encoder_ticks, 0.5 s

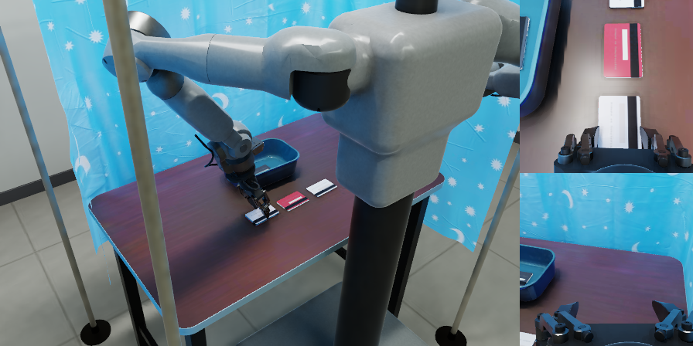R joints 43 -62 -106 138 41 -19 -17, 297 -333 221, 79 22 -58, 27 -96 0, 89. L joints -32 -50 118 -109 -58 20 3, 302 124 20, 2 -34 -94, -100 -6 0, 53. Camera -535 718 865, 67 -47 -57, -58 -82 0
2540,1347,845,3617,2516,1827,1849,89,1684,1476,3387,804,1386,2275,2087,53

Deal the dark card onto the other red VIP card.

2540,1347,845,3617,2516,1827,1849,89,1632,1492,3386,767,1374,2298,2110,76
